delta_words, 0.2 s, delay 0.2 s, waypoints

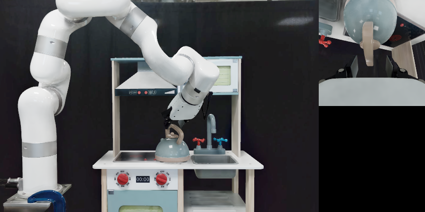R 52 109 1077, -34 64 69, -90 0 -44, 55. Camera 243, 0 4 100, 100 1 0

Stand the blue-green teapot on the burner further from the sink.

R left 4 down 5 away 6 cw 1 close 41
